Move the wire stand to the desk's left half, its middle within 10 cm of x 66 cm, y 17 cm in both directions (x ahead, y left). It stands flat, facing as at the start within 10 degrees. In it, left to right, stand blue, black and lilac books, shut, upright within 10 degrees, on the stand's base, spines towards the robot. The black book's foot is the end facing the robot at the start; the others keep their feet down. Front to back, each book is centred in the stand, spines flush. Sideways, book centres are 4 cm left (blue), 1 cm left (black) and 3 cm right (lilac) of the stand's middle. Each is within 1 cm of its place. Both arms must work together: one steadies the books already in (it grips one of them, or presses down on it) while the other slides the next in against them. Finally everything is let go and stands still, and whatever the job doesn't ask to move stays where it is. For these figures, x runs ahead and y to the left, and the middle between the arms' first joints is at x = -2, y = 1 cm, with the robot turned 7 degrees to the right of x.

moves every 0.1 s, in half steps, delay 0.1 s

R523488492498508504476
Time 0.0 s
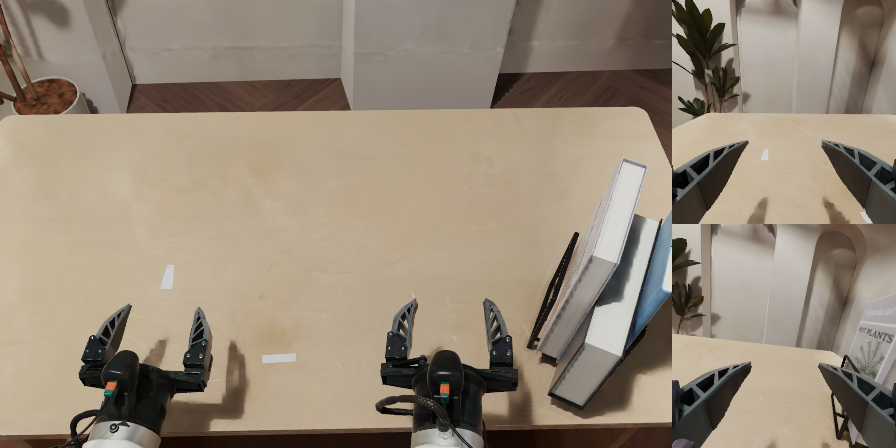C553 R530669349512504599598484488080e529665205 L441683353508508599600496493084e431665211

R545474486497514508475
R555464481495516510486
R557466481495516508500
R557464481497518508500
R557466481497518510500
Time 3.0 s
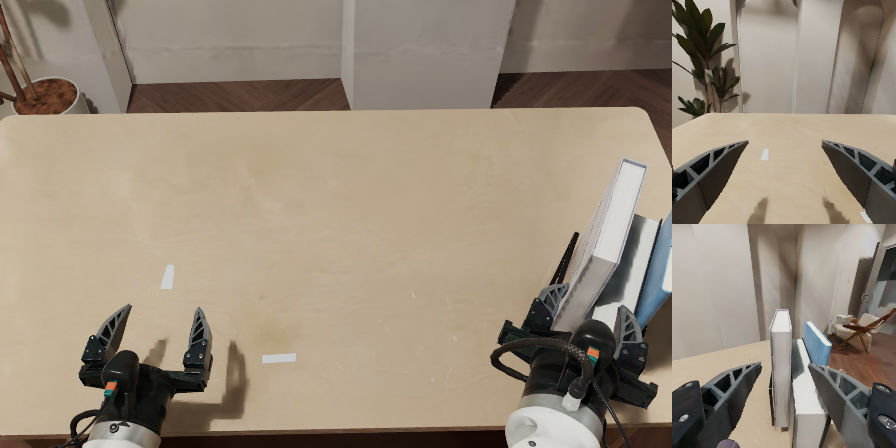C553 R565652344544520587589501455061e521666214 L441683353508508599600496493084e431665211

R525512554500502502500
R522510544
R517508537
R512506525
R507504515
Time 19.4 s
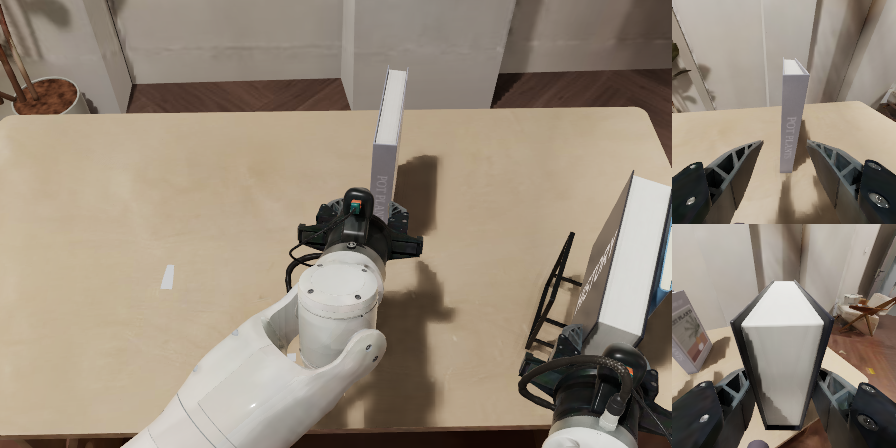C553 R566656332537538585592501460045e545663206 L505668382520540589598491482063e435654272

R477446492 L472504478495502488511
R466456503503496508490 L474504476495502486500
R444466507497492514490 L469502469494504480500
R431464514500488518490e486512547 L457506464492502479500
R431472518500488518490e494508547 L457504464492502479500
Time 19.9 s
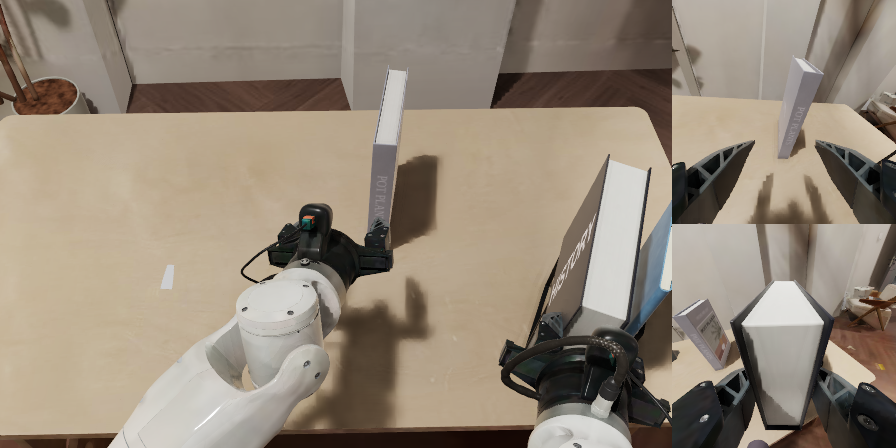C553 R555649332528544586593510465045e541665212 L498668375528541586595476480069e426658264

R431478516498484518490 L459504465492504481500
R427480516496482522490 L457506466492504481500
R437484513494482525490e540494543 L457504466492502479500
R441488511494480527490 L457504466492502479500
R453494508494480527490 L457502466492502479500
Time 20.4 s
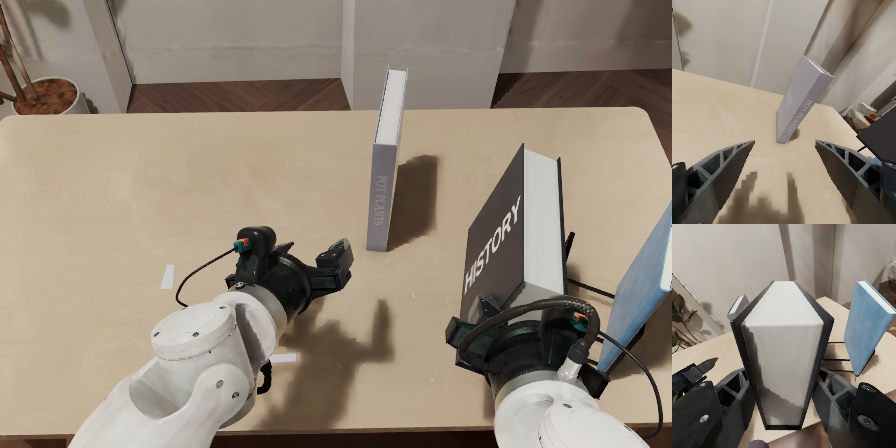C553 R535647335499554584593532481046e546665223 L487668365541541582587455479069e415662252

R456498506492480529490e526492522 L455502466492502479500
R466502503492480529490e537490515 L457502464492504479500
R472502502492480529490 L457504464492504479500e475506444
R472506502490482529490 L457502464492502479500e479504444
R472504502490482529490e551482506 L457500464490502477500
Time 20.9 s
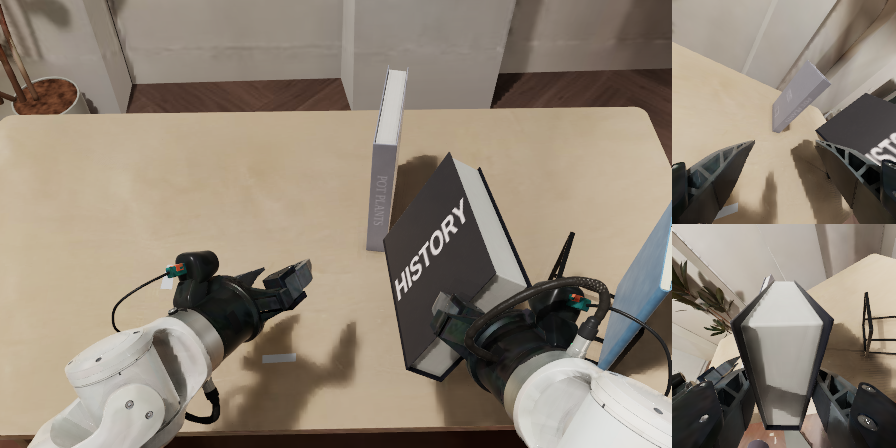C553 R525649336470556577584554494046e551663226 L479668357551537577576438479069e407663241

R470506503492480529490e566476498 L461496463490504475500
R474510502492480527490 L461496465490504475500
R468510499490478529490 L463496465490502475500
R468506501490478529490e543478506 L465494465490502475500
R468506503490480529490e549474508 L469492465490504475500
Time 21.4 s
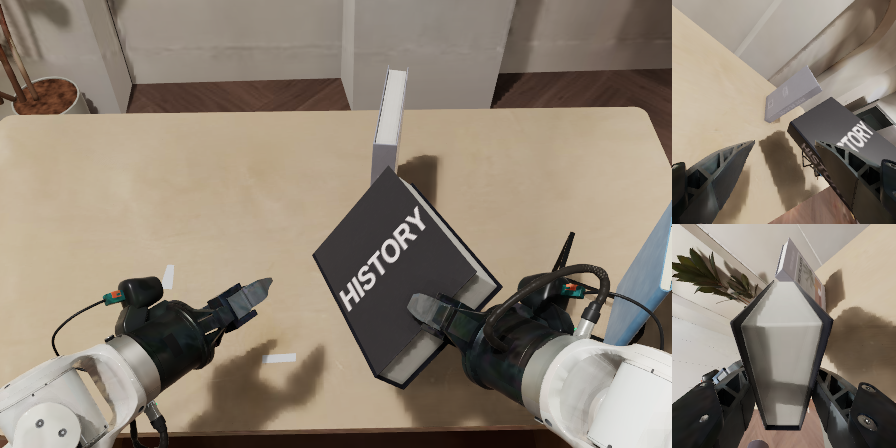C553 R515650335438548562564577505046e560659228 L470665346564529571555418483069e401661228

R470510501488480527490 L467490467490504477500
R464508499490478529490 L469490469490504477500
R464506501491478531490e522484518 L471490468490504475500
R462506501489480533490e542472518 L473488468490502475500
R468510501490480529490 L473488470490502475500
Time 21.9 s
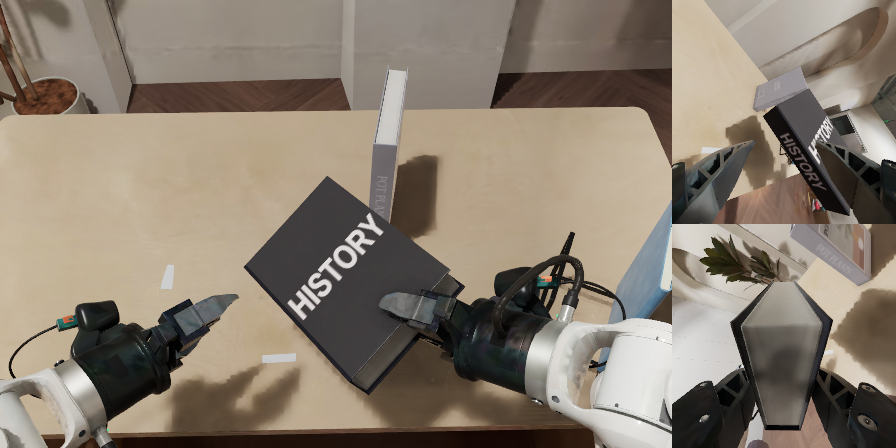C553 R506652335418534545541591507046e568654232 L464661338573519566535407488069e399660220

R466510499490478529490 L477486468490504475500
R466510499488478529490e550450540 L475488470490504475500
R482508502493488515490e541456529 L483496483495502486500
R484510501495490510490 L485500485495500488500e477484486
R476502500496486518490 L486494481493502485500e471480484
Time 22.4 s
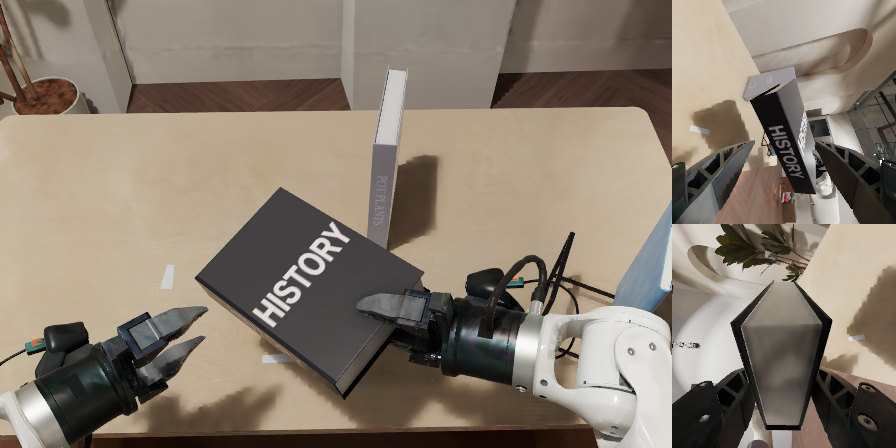C553 R498654334406516529518598505045e578645239 L460657331578508562515401494069e397657214

R476502500494486521490e520466540 L486500479493502487500
R490502501497492510490e522466528 L489500489497500492500
R492504503497494506490 L491500491495500492500
R488498501497492510490 L491496491495502490500e475484494
R484496499497492512490e505480530 L489498489495502492500e471480494
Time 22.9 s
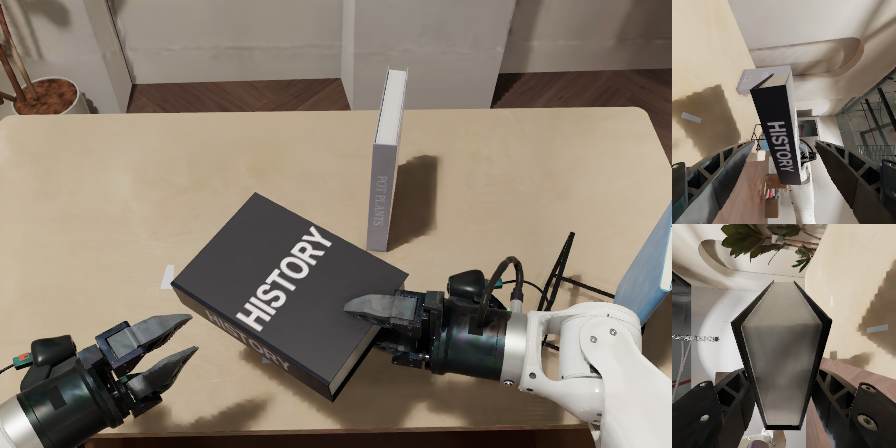C553 R495655334403507521508600502045e579641245 L458655329579503561506400497069e394655212

R486498499497492510490 L491502489495502492500
R488502501497492510490 L491500489495500490500
R488498501497492510490e500482528 L491500491497500492500
R492498501e502486518 L494502495e484488497
L496504500e484490501
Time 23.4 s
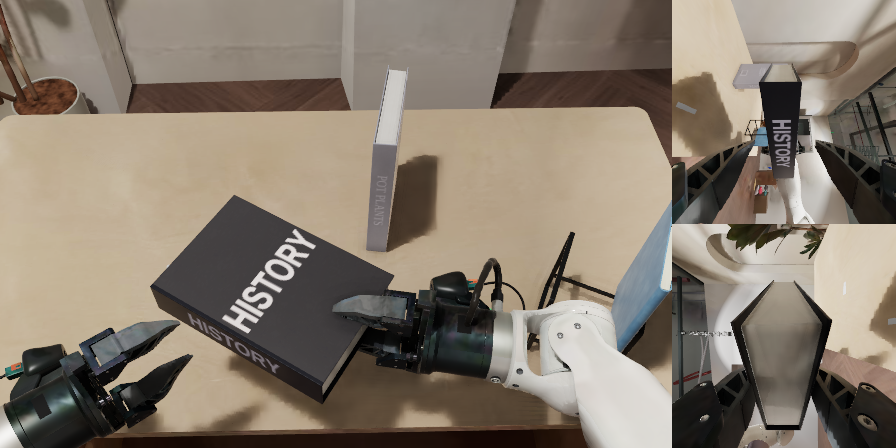C553 R492656334401500515500600499045e579637251 L457654326580499560499400499069e391652210

R500496502 L500506500
R500494502
R500494502
R500496502
hold
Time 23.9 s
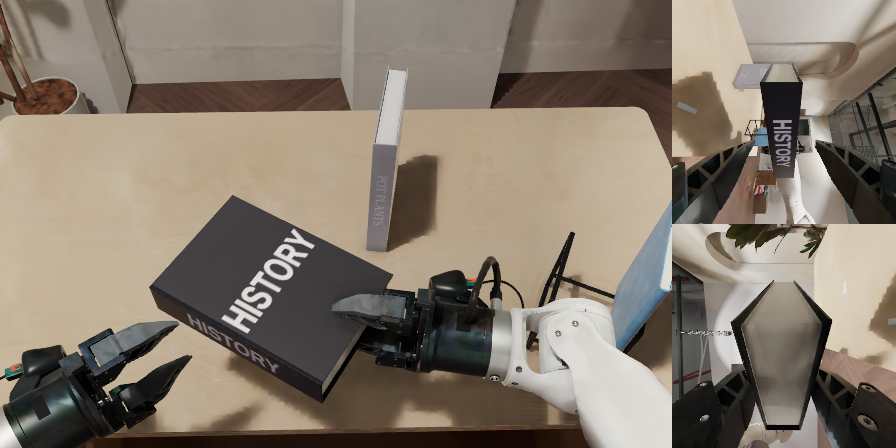C553 R492655334401500515500600500045e579637251 L457655326580499559500400499069e390652212

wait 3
L519502514
L541502531498498500500
L553498538
Re515474509 L553496538
Re517468513 L545496532
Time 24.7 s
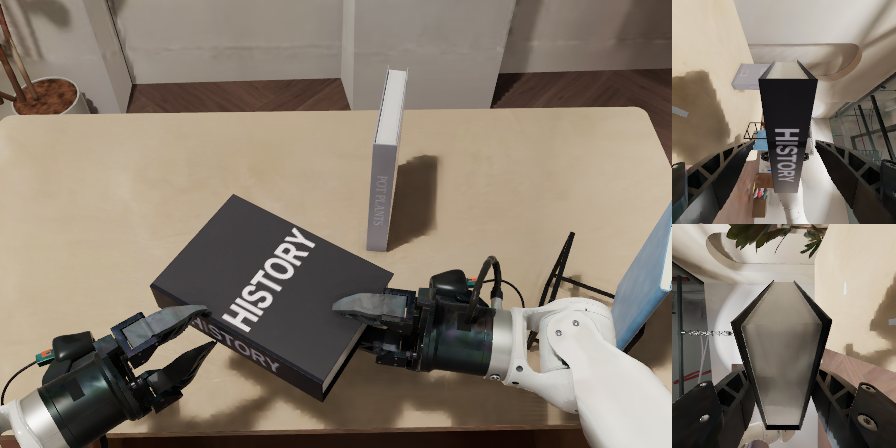C553 R492655334401499515499600500045e580636252 L467656334580500561500400501069e393656218

R502504498 L536494525
L523496516
L515496511
Re511478507 L507498507500498500460
Re511478507 L502498504500498500460
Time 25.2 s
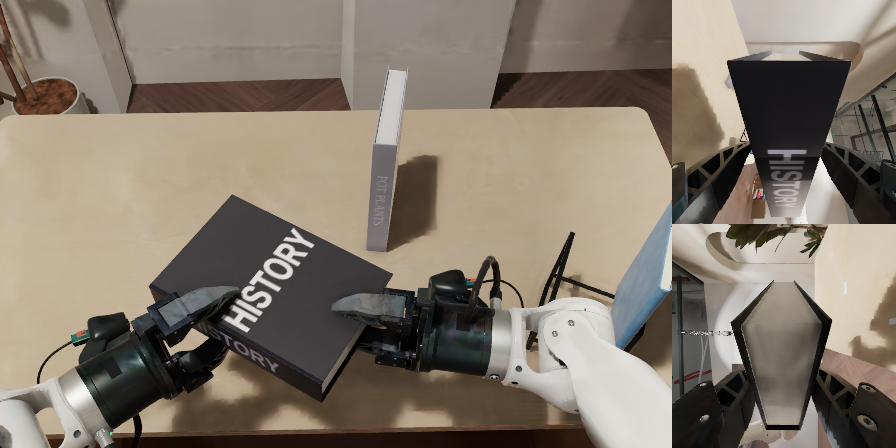C553 R492655334401499515499600499045e581633253 L471656337579500561499400501055e396658222

L502498500500500500460
L502500500500500500460
L502500500500500500460
L502500500500500500460
R500500500502500500526
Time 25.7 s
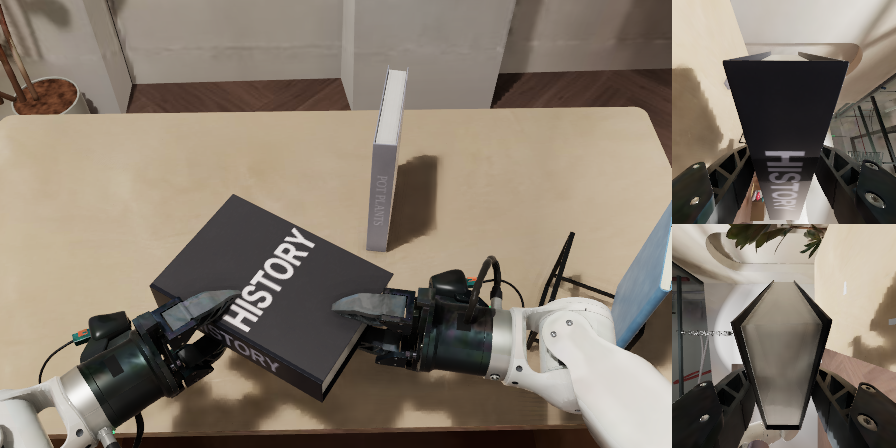C553 R492655334401500515500600500045e582631254 L471655337579500561499400501046e396659222

R500500500502500500526
R500500500500500500521
R502506500 L500494500
R502508500 L498494500
R502506500 L498496500
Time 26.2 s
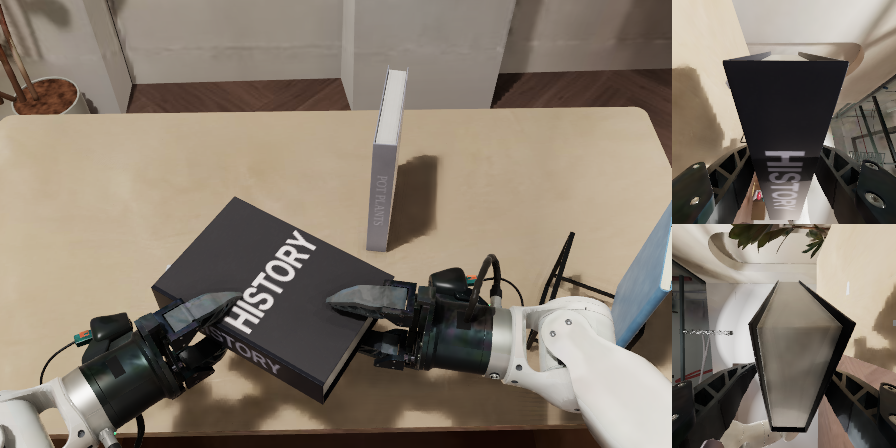C553 R492655334401499515499600500069e582631254 L471656337579500561500400501046e396659222

hold
R530502495
R557502491
R572504494500504498500
R570504492e527468484
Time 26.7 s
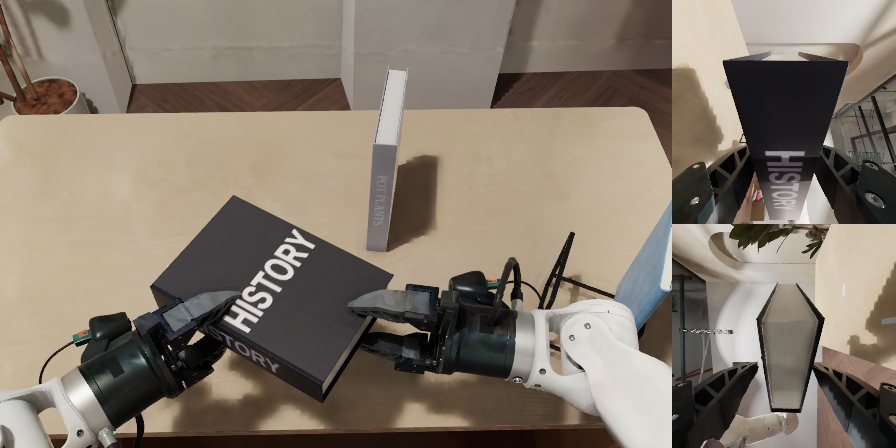C553 R503655332401499515499600501069e586627250 L471656337579500561499400501046e396658222

R568504496503510488500e534454477 L494510504503496516490
R568508502506516477500 L491520511507490532490
R554500503510518475481 L489522513507488536490
R543502506512520473481 L491522511507490536490
R537498505512520473489 L489524511507490538490
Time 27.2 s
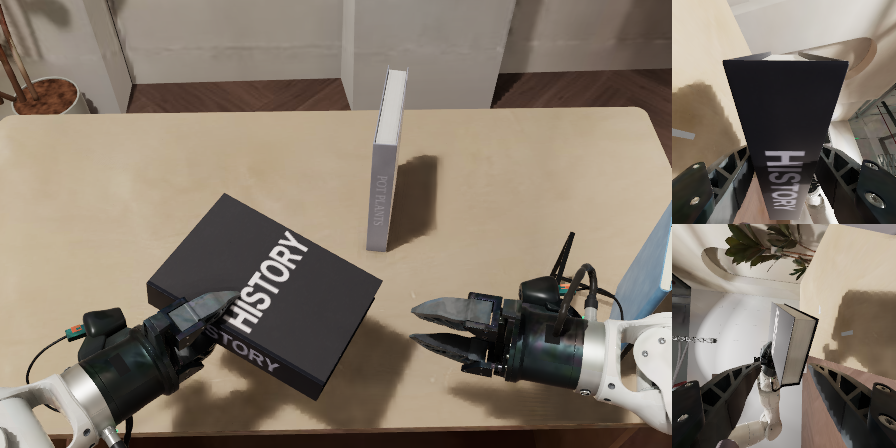C553 R518656334407518532521597507052e594617241 L468661340570518569528404497046e394658223

R538500503510520473500 L489522511509490535490
R538500503510520473500 L491518513509490535490
R537500505510522471500 L493520515507490536490
R537500505512522471500 L496516518509490535490
R536500503512520473500 L496516524509488535490
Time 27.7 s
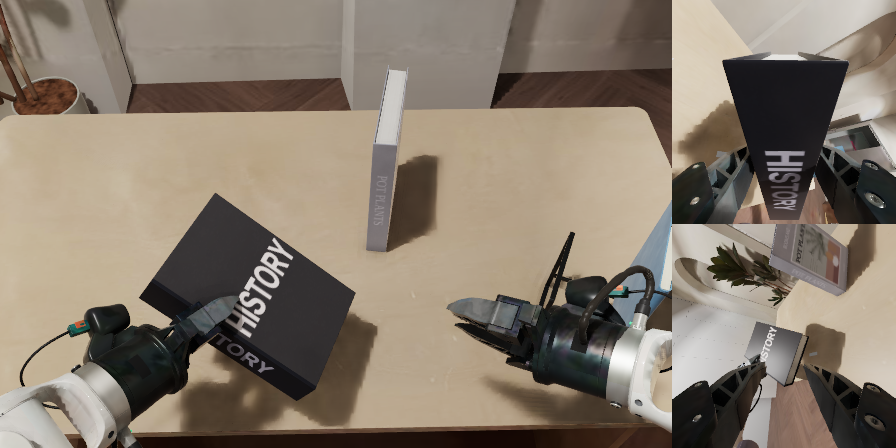C553 R529657337424537553548587509051e598606231 L465668344554534577559419495046e394658227

R536504501510520473500 L501516530509490535490
R536504501510520473500 L505514536509490535490
R538506501510520471500 L508514545509488535490
R538508501510520471500 L513510553509490535490
R536512499510520473500 L519508561507490534490
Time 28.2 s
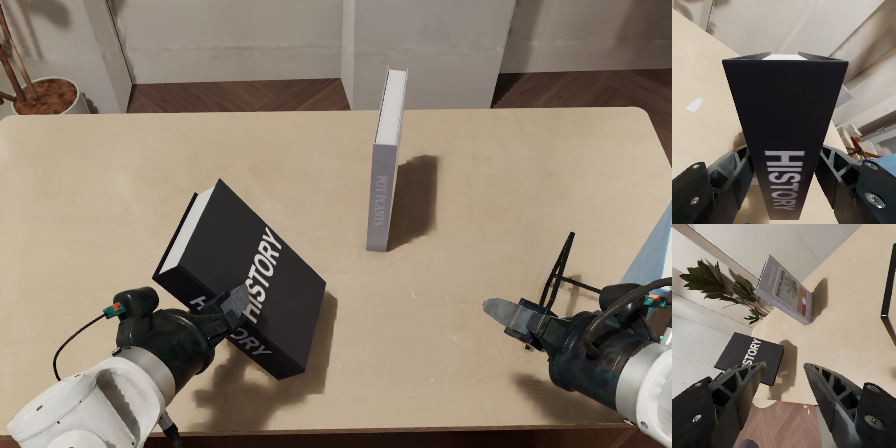C553 R540658339446547569569572505051e600599224 L465672354534542584581441497046e399659237

R538516495510520473500 L522504566507490532490
R540520493510520473500 L526500570508492527490
R540522493510520473500 L524500570508492525490
R537526491510520473500 L524502570506492524490
R539530489508520473500 L526500570506492524490
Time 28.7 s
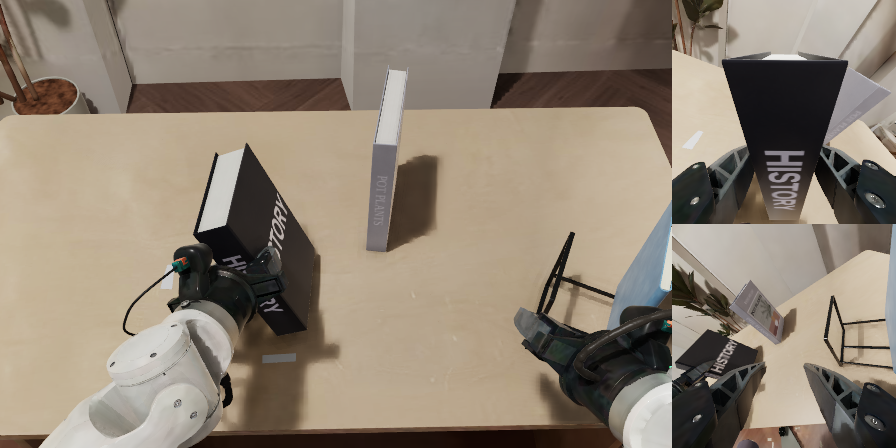C553 R552662339474549583586551496051e600596221 L470674371516544588593463501046e411660254

R539534487508520473500 L524498570506492524490
R539534487510522473500 L524498570506492524490
R537540485508520473500 L522498570506492526490
R537542485508520475500 L524498570506492526490
R541542484508522475500 L524496570506492524490e569468554
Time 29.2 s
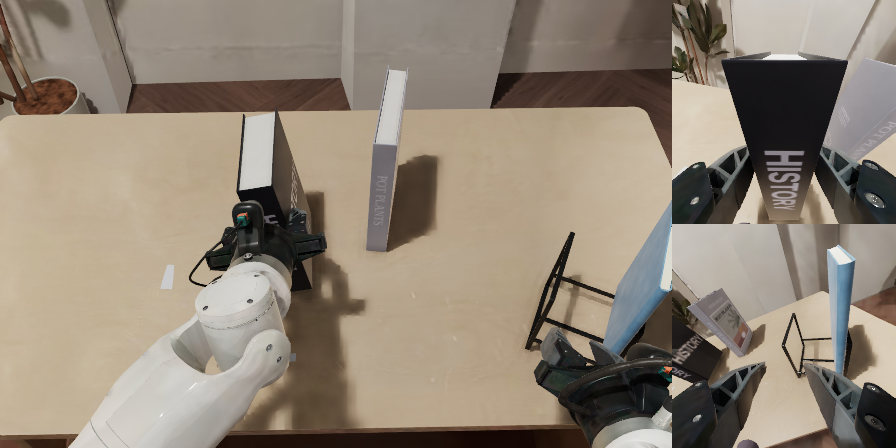C553 R565670337505543590594528481051e600600223 L476675388500542591599484507046e424655269

R541544484508520475500 L522496566506492524490e569464550
R521530490505512486500 L512496541503494514490
R521528490503512488500 L507502530503496512490
R529524491506514481500 L505510530503496512490
R525530490505512484500 L508512527503498510490
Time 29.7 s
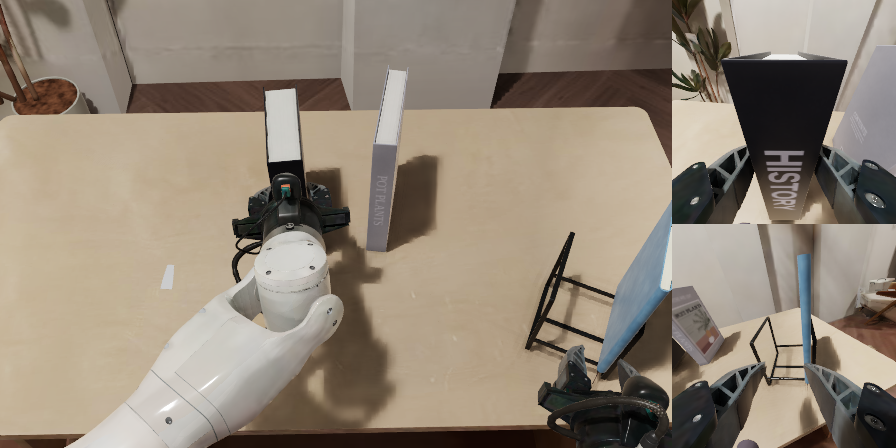C553 R574676334526534590594512468051e599608227 L479677399491539592599498511046e436649278

R513520493501506492500 L504502518503498506490
R512516495501506494500 L499502506
R516514495503508492500 L498504502
R512518495501506492500 L498506502
R512514495501506494500 L498508500
